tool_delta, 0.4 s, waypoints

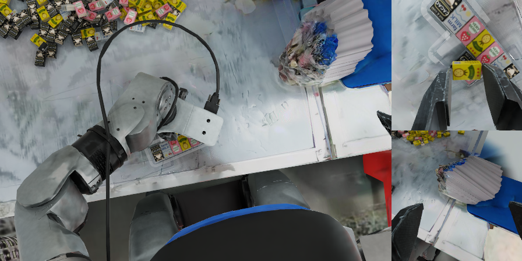R 285 617 140, -47 58 67, 82 0 57, 82. L -36 795 130, 15 98 -8, -35 -2 -94, 26. Camera 834, 0 99 15, 100 0 0

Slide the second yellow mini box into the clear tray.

R500500500 L505494499507500461498
